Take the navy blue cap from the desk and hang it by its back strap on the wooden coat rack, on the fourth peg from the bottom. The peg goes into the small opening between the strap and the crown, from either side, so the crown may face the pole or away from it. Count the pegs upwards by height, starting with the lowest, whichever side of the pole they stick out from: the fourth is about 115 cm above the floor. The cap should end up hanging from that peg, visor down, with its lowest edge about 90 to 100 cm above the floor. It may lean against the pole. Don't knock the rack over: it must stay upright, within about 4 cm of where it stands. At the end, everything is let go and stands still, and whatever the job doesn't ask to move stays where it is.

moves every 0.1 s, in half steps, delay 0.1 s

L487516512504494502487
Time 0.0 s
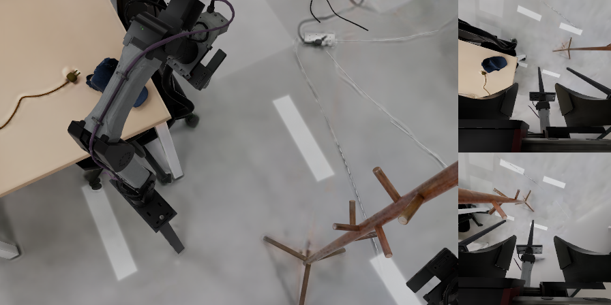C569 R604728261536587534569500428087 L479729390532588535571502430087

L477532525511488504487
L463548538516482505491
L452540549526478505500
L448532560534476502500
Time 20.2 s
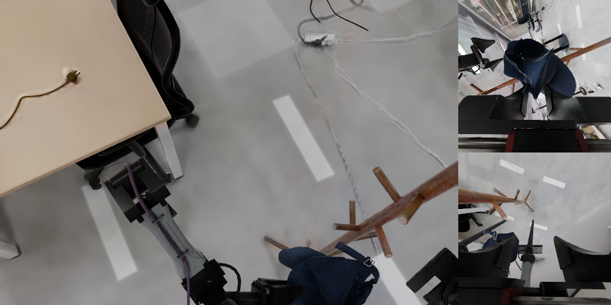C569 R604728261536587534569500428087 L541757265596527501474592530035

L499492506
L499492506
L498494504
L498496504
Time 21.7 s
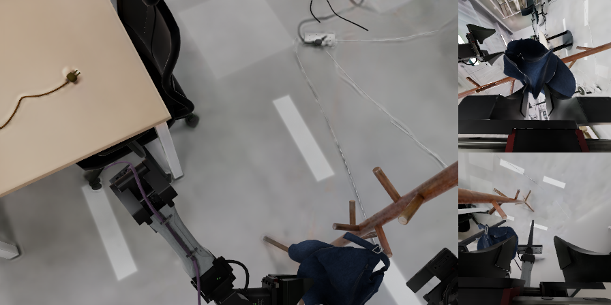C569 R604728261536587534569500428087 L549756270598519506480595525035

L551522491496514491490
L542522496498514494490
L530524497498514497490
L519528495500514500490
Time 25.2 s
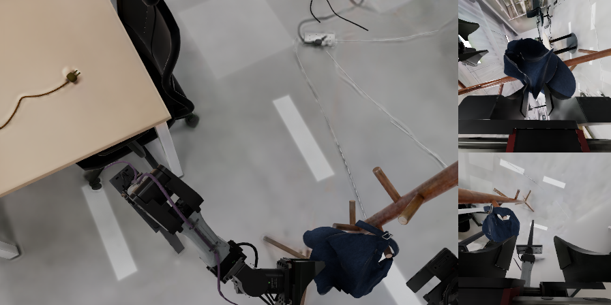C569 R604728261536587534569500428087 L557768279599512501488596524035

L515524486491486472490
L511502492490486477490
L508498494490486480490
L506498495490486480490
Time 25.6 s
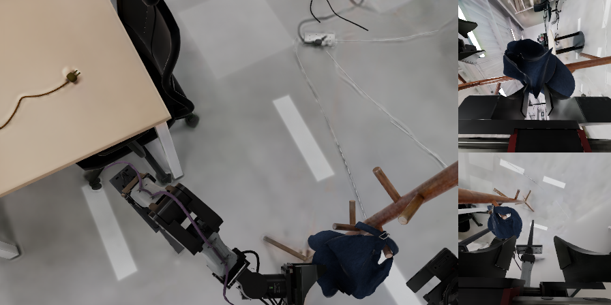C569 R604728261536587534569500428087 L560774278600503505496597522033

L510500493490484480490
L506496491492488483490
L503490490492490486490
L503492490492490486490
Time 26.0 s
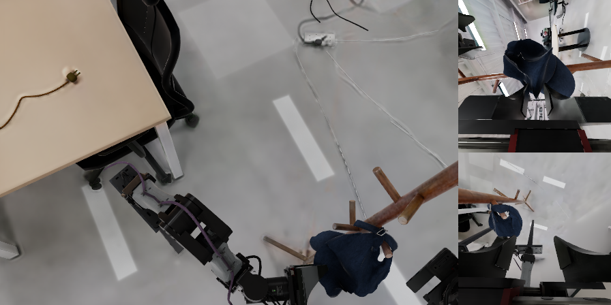C569 R604728261536587534569500428087 L561776279599496510502598520033

L505494486492490483490
L506500485492490483490
L503498488495492486490
L499490488494494489490
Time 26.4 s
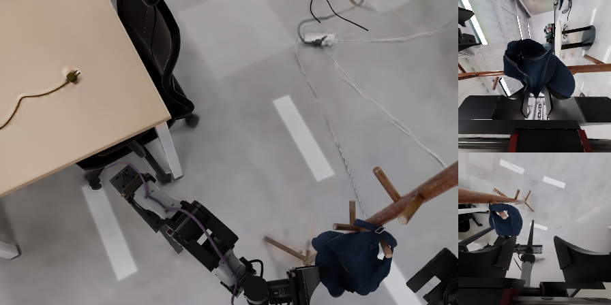C569 R604728261536587534569500428087 L563778278599490513507598519033

L496484488494496492490
L496482488494498492490
L496482488492498493490
L496484488494498495490
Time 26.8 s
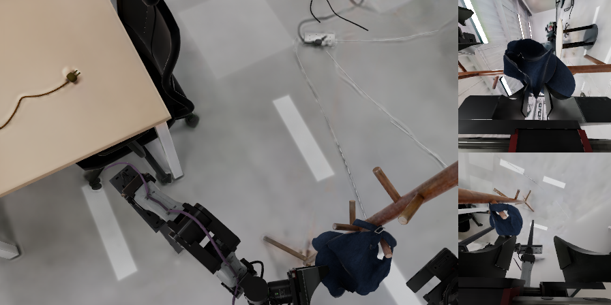C569 R604728261536587534569500428087 L563778278598489514508598518033

L496488488495498496490
L497494490
L500498493
L501500494
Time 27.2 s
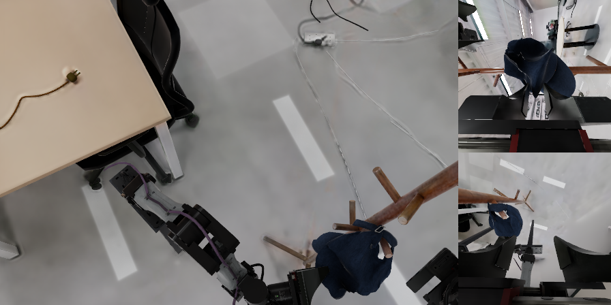C569 R604728261536587534569500428087 L562776277598487516510598516032

hold
hold
hold
L500502500500502500540
L500504500500502500540
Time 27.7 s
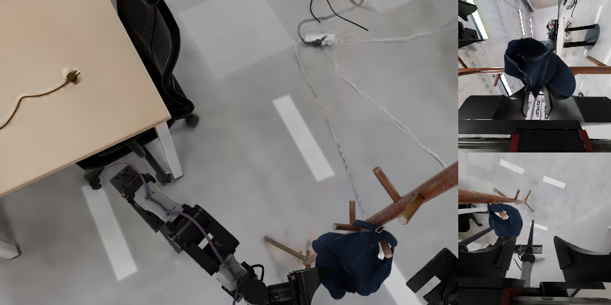C569 R604728261536587534569500428087 L562776277598487516510598516036

L502504499501500502540
L503506500502500503519
L503506500502500503515
L501508502502500503507
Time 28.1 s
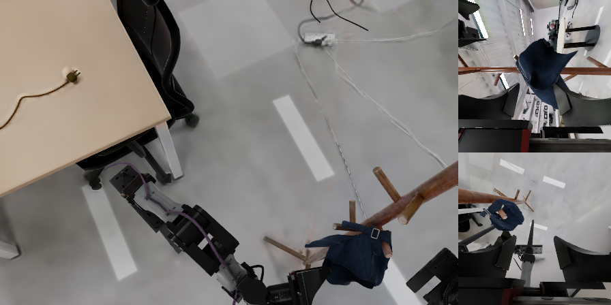C569 R604728261536587534569500428087 L562775277598486516511598515086

L501508502
L501508502
L501508502
L506508501
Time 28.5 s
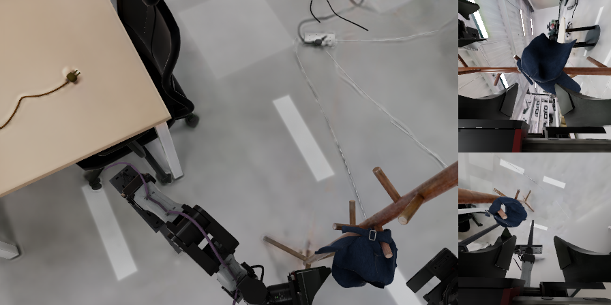C569 R604728261536587534569500428087 L562775277598486516511598515086

L510510503
L529512505504502505500
L548514506503504508500
L569516508503506508500
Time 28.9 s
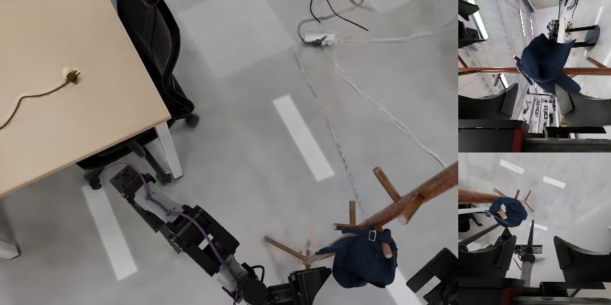C569 R604728261536587534569500428087 L564776276598487516511598516086

L584522514503506510500
L584526511501506512500
L578528506501508512500
L563522500500510510500
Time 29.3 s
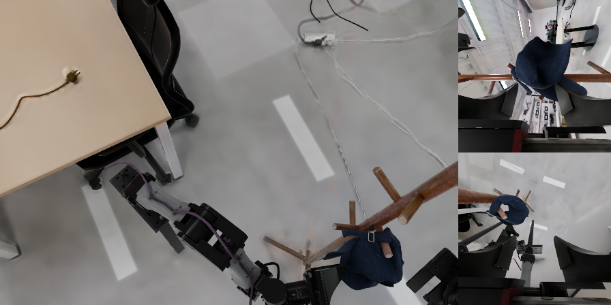C569 R604728261536587534569500428087 L575778279598490516508598516086

L553516500502508509500
L520512497500508510500
L492510493500508510500
L456508488498510514500
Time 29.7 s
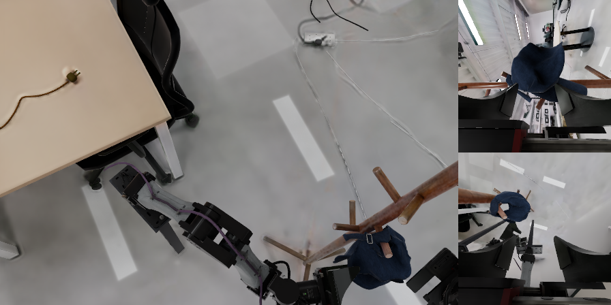C569 R604728261536587534569500428087 L580781278599493514504599516086

L429502486498512517500
L429476483494512512500
L427444480489512506500
L423436488488510504500
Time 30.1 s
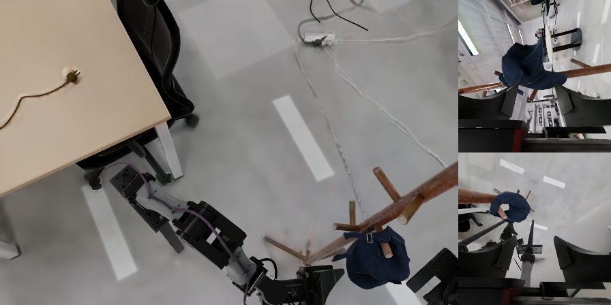C569 R604728261536587534569500428087 L569787277600505508494598520086

L426450501489508506500
L422460507492508509500
L423468511491506512500
L424470515493506510500
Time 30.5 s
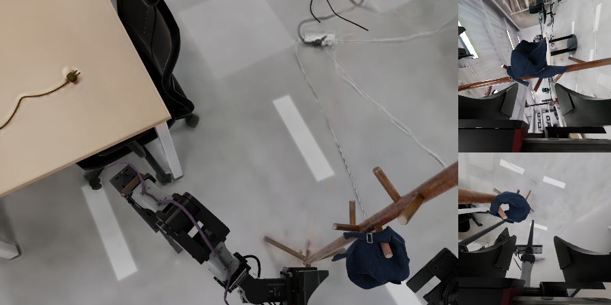C569 R604728261536587534569500428087 L557783277599511502489597520086

L448468512492502506500
L457472513492502506500
L462478516494500505500
L457480520495500506500
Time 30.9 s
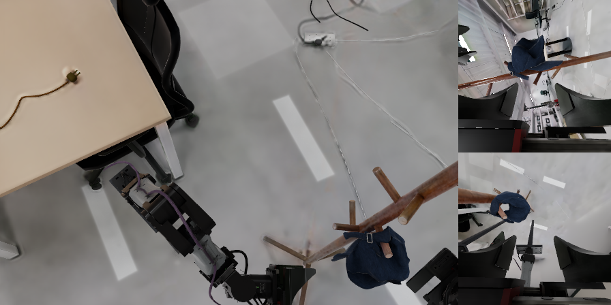C569 R604728261536587534569500428087 L550782278599515500485597519086

L461478515495502504500
L467476513494500502500
L471478512494500502500
L474478512494500502500
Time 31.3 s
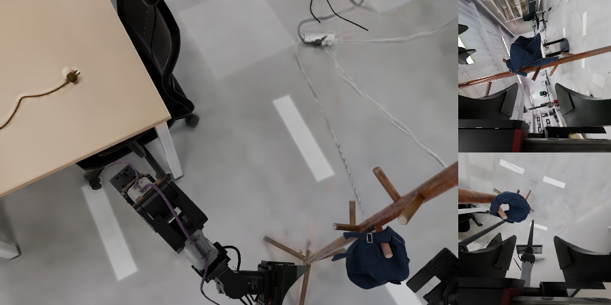C569 R604728261536587534569500428087 L545782279598518498483597519086

L474478515
L472478513
L476478511496500501500
L482478509
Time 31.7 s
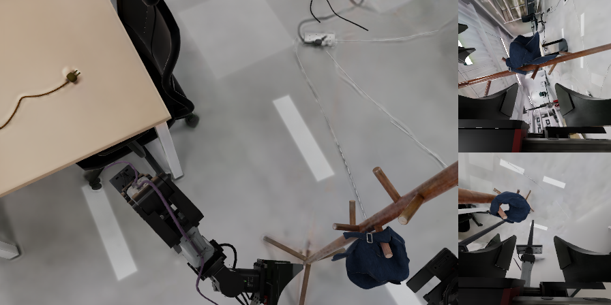C569 R604728261536587534569500428087 L543782280598519497482596519086

L487476510
L490478510494498499500
L490480510494498499500
L490478510494498499500
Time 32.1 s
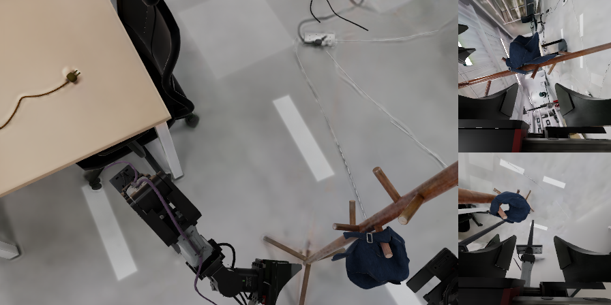C569 R604728261536587534569500428087 L542782280598520497481596519086

L493480508495498496500
L495488504
L497500502
L497502502
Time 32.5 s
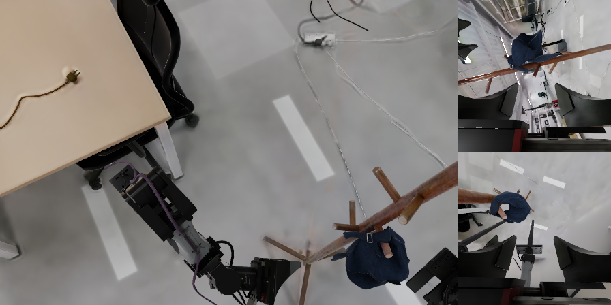C569 R604728261536587534569500428087 L541779280598519497482597517086

hold
hold
hold
hold
hold
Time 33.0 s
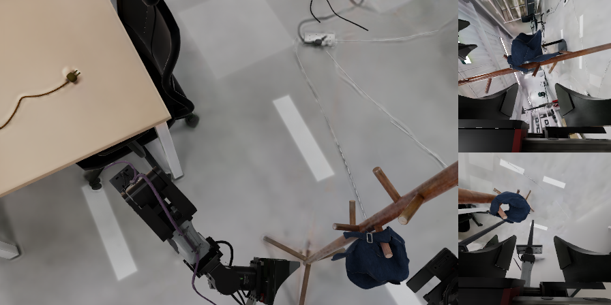C569 R604728261536587534569500428087 L541779281598519497482597517086

hold
hold
hold
hold
hold
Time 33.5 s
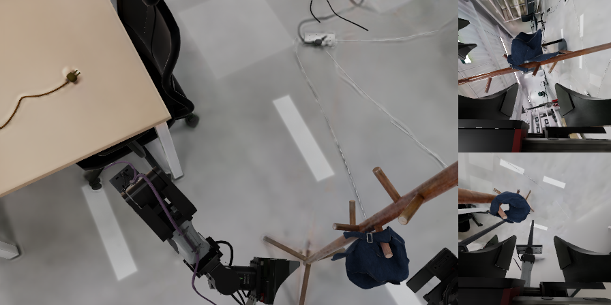C569 R604728261536587534569500428087 L541779281598519498482597517086

hold
hold
hold
hold
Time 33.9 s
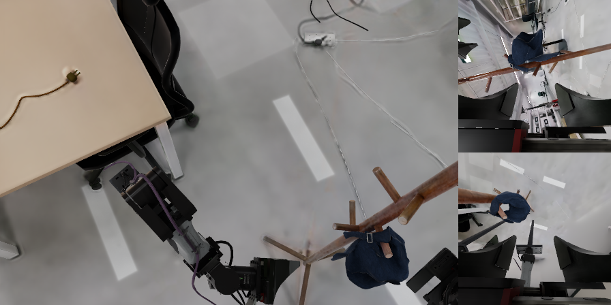C569 R604728261536587534569500428087 L541779281598518498482597516086

hold
hold
hold
hold
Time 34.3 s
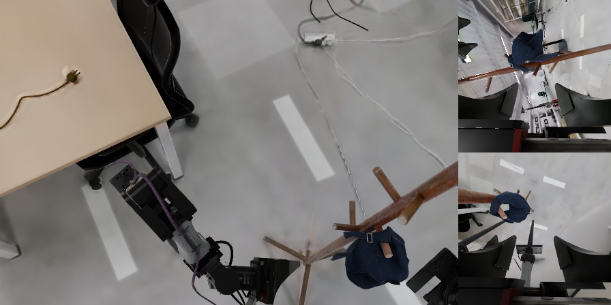C569 R604728261536587534569500428087 L541779281598518498482597516086

done
